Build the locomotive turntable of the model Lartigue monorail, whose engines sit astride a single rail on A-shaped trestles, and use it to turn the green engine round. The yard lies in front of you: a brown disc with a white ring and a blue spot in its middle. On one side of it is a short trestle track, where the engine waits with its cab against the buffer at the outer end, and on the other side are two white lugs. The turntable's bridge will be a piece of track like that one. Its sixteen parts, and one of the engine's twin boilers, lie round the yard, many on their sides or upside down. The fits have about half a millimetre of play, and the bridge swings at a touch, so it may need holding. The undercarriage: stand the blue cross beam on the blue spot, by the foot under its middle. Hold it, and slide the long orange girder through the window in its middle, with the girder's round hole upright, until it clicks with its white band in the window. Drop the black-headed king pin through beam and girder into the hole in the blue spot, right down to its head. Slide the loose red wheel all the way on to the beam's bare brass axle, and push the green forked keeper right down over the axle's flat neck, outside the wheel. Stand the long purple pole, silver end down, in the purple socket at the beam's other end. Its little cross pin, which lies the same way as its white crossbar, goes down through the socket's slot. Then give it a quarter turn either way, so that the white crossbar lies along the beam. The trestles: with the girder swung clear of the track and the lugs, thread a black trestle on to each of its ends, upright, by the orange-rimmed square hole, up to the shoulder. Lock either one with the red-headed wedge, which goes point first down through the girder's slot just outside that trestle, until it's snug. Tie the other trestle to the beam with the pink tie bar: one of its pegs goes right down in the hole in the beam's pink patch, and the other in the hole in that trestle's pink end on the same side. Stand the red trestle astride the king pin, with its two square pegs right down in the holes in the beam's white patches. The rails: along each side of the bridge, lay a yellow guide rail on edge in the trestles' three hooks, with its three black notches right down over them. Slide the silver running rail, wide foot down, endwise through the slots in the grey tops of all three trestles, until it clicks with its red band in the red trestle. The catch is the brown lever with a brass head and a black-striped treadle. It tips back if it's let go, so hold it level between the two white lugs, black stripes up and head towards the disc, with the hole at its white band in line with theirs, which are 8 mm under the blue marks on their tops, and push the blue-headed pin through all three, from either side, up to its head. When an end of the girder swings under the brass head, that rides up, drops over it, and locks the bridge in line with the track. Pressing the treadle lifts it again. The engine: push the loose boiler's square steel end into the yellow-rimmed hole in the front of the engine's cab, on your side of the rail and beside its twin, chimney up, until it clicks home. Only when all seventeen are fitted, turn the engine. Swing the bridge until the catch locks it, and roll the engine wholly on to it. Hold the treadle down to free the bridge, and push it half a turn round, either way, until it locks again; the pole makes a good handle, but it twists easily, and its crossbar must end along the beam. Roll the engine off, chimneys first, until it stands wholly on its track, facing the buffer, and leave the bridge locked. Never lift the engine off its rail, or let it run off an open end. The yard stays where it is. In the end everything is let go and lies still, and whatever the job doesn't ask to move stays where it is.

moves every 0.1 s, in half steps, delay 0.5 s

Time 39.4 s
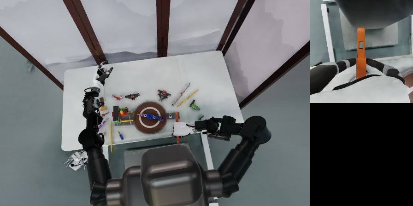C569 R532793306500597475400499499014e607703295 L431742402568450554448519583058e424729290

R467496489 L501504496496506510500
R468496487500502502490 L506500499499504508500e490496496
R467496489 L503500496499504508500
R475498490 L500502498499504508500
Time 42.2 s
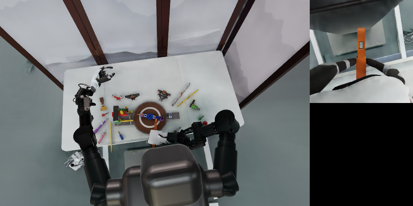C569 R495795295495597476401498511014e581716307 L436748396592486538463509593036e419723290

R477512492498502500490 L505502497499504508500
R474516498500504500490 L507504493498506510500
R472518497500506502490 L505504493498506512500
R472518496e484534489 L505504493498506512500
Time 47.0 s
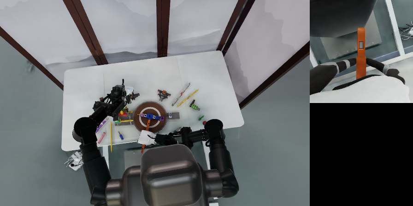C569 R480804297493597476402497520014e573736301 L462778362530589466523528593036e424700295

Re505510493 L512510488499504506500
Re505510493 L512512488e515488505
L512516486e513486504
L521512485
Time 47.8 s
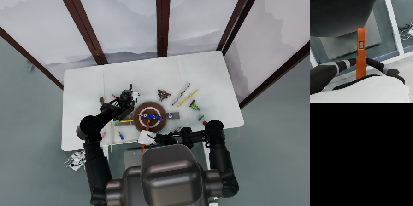C569 R480804297493597476402497520014e573738301 L467785355519591463525532591036e429700297

L510514487e519486505
L513506492
L512512490
L510518485
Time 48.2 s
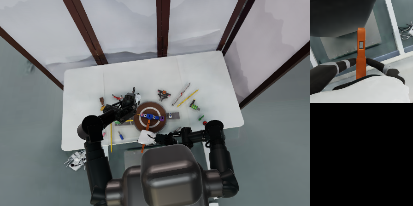C569 R480804298493597476402498520014e573738301 L470787352518591463525532591036e430699297

L508518487e517496505
Re505510493 L508516487e519492505
Re505510493 L513506492
R503502496 L511508492
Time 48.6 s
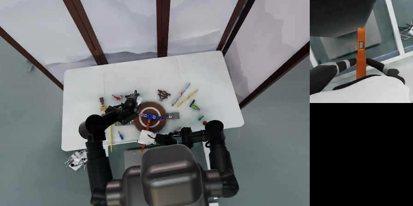C569 R480804297493597476402498520014e573738300 L472790350519591463525532591036e432699298

L505510493
L503510492
L503510492e516494503
L501512494e518494503
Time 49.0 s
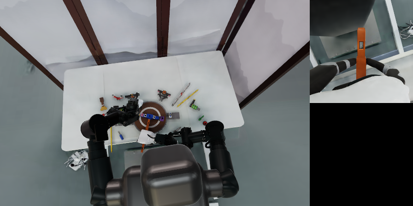C569 R480804298493597477402497520014e574739300 L474794347518591463525532591036e434699299

L507506497
L504506499
L503508496
L503508496
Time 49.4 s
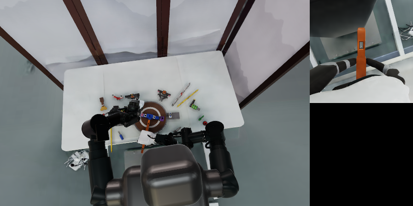C569 R480804297493597476402497520014e574739300 L474795346519591463525532591036e435699299

L503508496
L501510496
L500510498
L500510498e514498502
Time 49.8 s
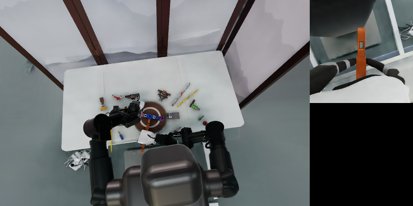C569 R480804298493597477402497520014e574739300 L475797346518591463525532591036e437699299

L500508498e514496502
L504504501
Re503508494 L504504501
Re503508494
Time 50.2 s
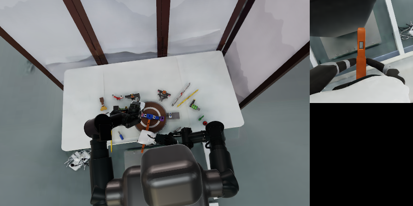C569 R480804297493597476402497520014e574739300 L476798345519591463526532591036e438699299

R501504496
hold
hold
hold
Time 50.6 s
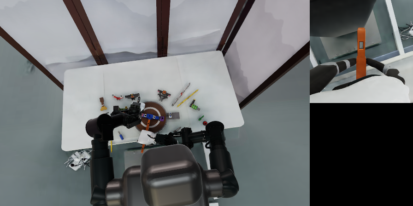C569 R480804298493597477402497520014e574739300 L476800345518591463525532591036e440699300

L500508498
L501512496
L501514496
L500514498
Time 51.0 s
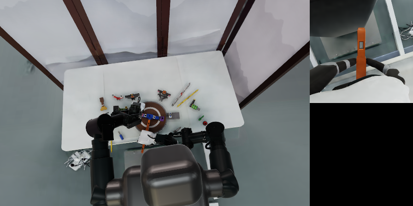C569 R480804297493597476402498520014e574740299 L476800344518591463525532591036e440700300

L501514496502502502500
L501510496
L501506496500500500491
L498504500500500500491
L498504500500500500488
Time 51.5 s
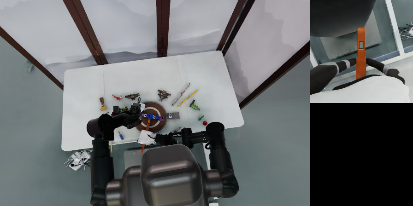C569 R480804297493597476402497520014e574740299 L476802344518591463525532591036e440701300

L500504500500500500492
L500502500500500500481
L500500500498500500483
L500500500498500500483
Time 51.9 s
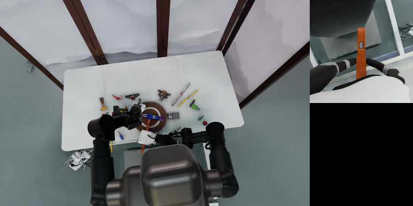C569 R480804297493597476402497520014e574740299 L476804344518591464526531591029e441702300

L500500500500500500483
hold
hold
hold
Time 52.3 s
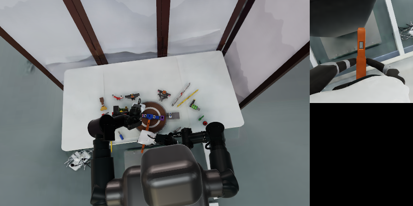C569 R480804297493597476402497520014e574740299 L476804344518591464526531591021e441703300

hold
hold
R506500503500498500490
R510500504500494500490
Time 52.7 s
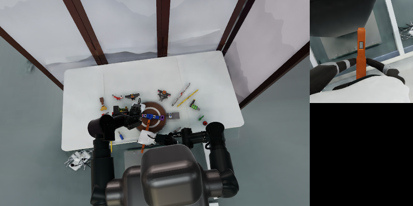C569 R480804297493597476402497520014e574740299 L476805344518591464526531591021e441703300

R513500508502494498490
R511500510
R509500508502496500490
R509500506
R511500510502496498490
R507500507
R505500509
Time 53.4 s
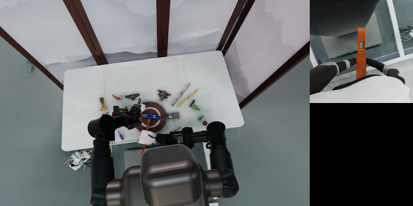C569 R481804297494597476401498517014e575739299 L476805344518591463526532591021e441703300

R504500511
R504500511
R504500511
R502500512
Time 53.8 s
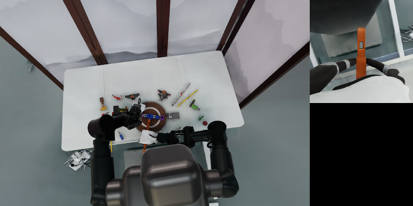C569 R482804298494597477401498514014e576738300 L476805344518591463526532591021e441703300

R502498512
R502498512
R502498512
R502498512
